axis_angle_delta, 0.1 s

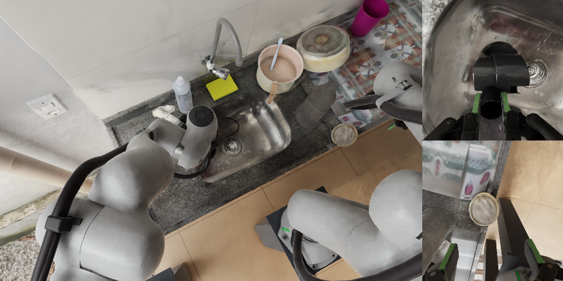R 192 -649 197, -2 7 -100, -96 -29 0, 91. L 397 -126 -2, -1 0 -100, 33 -94 0, 30. Camera 124 -13 1104, 25 -13 -96, -45 -89 0

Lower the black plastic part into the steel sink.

right position: 0.4 -0.6 -4.0; rotation: 0.15 0.00 -0.99 4.5; gripper: 9.1
left position: 0.8 -0.5 -2.3; rotation: 0.27 -0.93 0.23 0.9; gripper: 0.0
